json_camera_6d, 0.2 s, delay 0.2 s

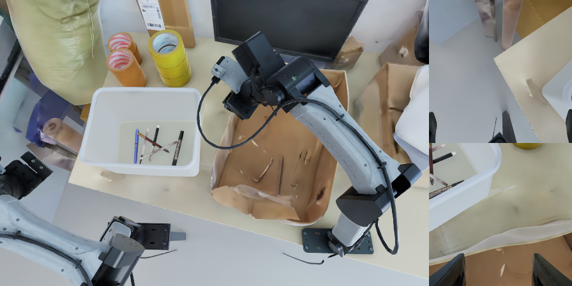R 49 -114 654, -36 -2 93, 57 -80 20, 53. L -448 90 597, -32 -2 95, 68 -70 22, 98. Camera 852, -7 -35 -93
{"right": {"position": [0.049, -0.114, 0.654], "rotation": [-0.741, -0.598, -0.304, 0.565, -0.801, 0.199], "gripper": 0.053}, "left": {"position": [-0.448, 0.090, 0.597], "rotation": [-0.663, -0.709, -0.240, 0.676, -0.705, 0.216], "gripper": 0.098}}

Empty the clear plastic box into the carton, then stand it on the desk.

{"right": {"position": [-0.003, -0.099, 0.657], "rotation": [-0.773, -0.513, -0.372, 0.471, -0.858, 0.203], "gripper": 0.052}, "left": {"position": [-0.443, 0.108, 0.594], "rotation": [-0.709, -0.663, -0.242, 0.622, -0.749, 0.228], "gripper": 0.098}}
